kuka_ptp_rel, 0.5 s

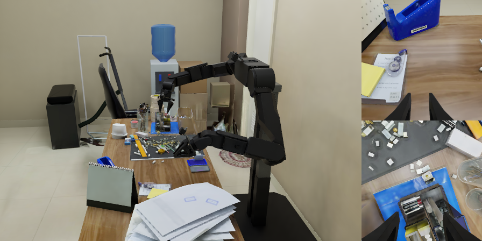R joints -59 57 69 -82 -61 42 54, 468 -299 148, 20 29 -93, 92 -38 8, 48. L joints -2 -34 -6 110 32 14 -42, 434 326 135, 86 -3 -50, -3 -100 1, 20. Camera 533 1733 824, -8 -94 -34, -100 9 0

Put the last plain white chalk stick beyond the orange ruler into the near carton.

R: PTP_REL {A1 0.44, A2 -7.52, A3 -0.21, A4 0.54, A5 -2.46, A6 -17.12, A7 5.57}
R: GRIP(51.1)
L: GRIP(19.9)
